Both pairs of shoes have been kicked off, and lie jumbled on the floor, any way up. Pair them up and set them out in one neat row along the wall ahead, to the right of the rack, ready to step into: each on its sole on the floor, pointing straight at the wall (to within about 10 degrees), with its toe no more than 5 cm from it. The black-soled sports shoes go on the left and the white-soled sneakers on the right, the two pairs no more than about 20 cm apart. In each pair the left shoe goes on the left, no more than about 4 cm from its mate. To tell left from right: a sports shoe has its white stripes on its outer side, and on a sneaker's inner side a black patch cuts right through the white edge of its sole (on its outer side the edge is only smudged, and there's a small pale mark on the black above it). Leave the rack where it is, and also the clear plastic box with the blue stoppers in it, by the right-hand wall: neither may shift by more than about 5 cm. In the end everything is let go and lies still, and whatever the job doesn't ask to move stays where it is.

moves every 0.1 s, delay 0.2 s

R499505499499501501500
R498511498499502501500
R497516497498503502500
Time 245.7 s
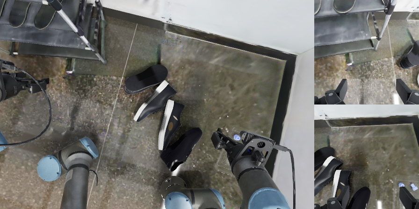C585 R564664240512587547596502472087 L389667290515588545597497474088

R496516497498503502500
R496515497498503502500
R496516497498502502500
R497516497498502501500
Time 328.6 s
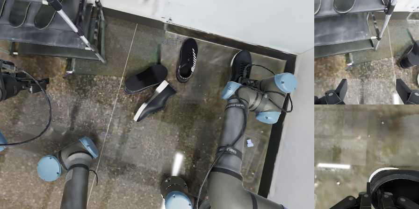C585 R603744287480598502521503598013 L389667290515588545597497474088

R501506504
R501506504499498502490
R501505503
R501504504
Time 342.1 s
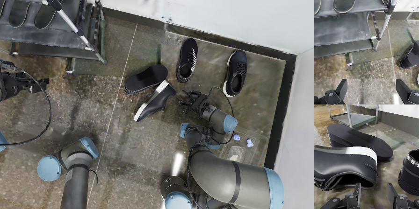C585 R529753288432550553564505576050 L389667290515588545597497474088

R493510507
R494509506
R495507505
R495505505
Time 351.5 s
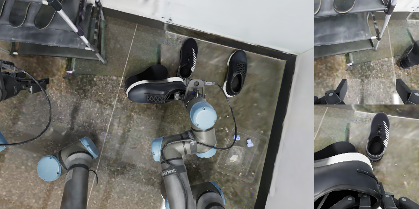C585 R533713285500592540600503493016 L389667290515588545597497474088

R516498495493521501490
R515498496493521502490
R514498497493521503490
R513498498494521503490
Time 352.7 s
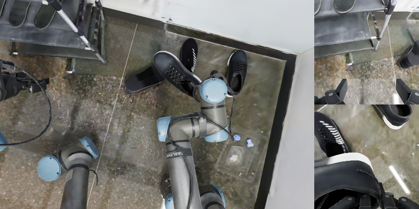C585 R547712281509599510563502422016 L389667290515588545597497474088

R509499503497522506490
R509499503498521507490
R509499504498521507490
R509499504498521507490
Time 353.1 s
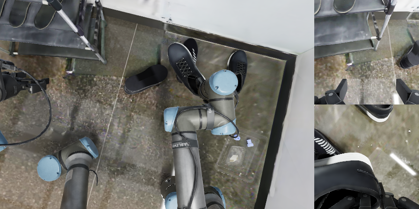C585 R550711282504600503539502408016 L389667290515588545597497474088

R509499505498522507490
R511499505499520506490
R513498507499518506490
R512499506499513505490
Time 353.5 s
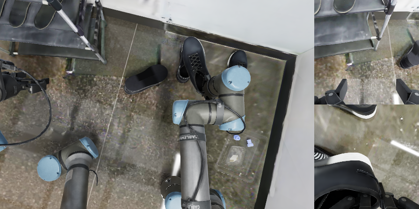C585 R553711283495600501513501401016 L389667290515588545597497474088

R513499506500510504490
R514500506500509503490
R516500507501510503490
R515500507500509503490
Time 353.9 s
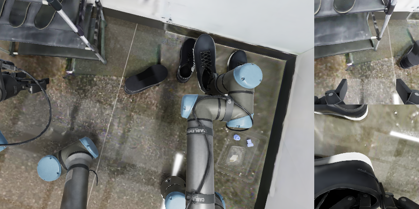C585 R558711285489599501496500400016 L389667290515588545597497474088

R512500505500507502490
R511502505500505502490
R512506505501505502490
R514507506501505501490
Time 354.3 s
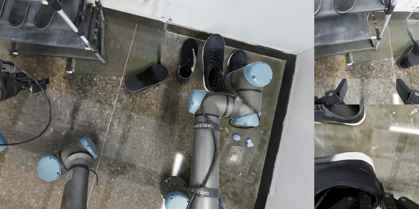C585 R563712287486599502486500401015 L389667290515588545597497474088

R513507506501505501490
R511506505500504501490
R510505505500503501490
R507503503
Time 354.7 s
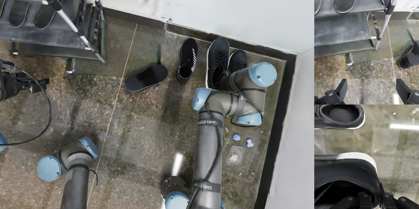C585 R567714289485599503480500402015 L389667290515588545597497474088

R505504502501501501490
R505505502
R505507502501501501490
R505506501
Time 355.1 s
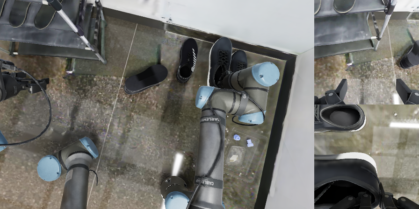C585 R569716290484599503478500403015 L389667290515588545597497474088

R505506501
R504505501500501500490
R504505501
R503504501
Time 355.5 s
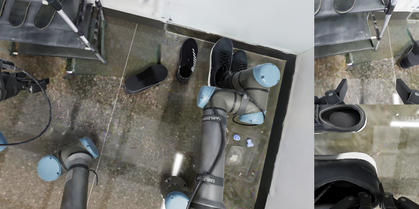C585 R571718291483599504477500403015 L389667290515588545597497474088

R504504501
R503504501
R503503501
R503503500500501500490
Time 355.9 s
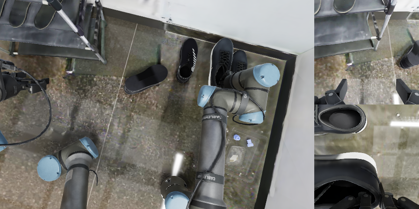C585 R571720291483599504476500403015 L389667290515588545597497474088

R503502500
R502502500
R502502501
R502503501
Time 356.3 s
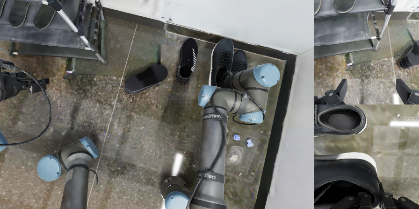C585 R572721291483599504476500403014 L389667290515588545597497474088

R502503501
R502502501
R502503500
R502503500
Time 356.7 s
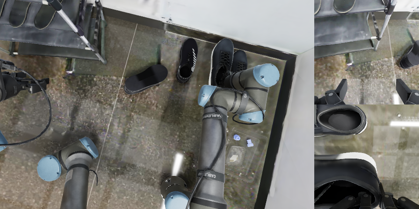C585 R572722292483599504476500403014 L389667290515588545597497474088

R502503500
R502502500
R502502500
hold
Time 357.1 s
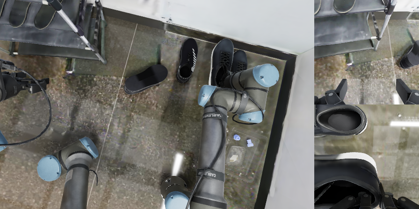C585 R573723292483599504476500403014 L389667290515588545597497474088

hold
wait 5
R500504503500502502490
R500508506500503504490
R500512507500503504490
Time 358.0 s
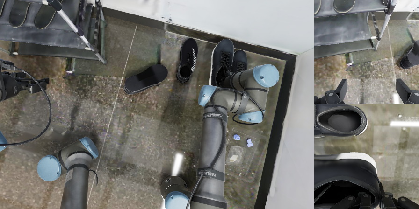C585 R573723292483598504475500403014 L389667290515588545597497474088

R501513507500502503490
R501514506500502503490
R501516506499503503490
R500514506500503503490
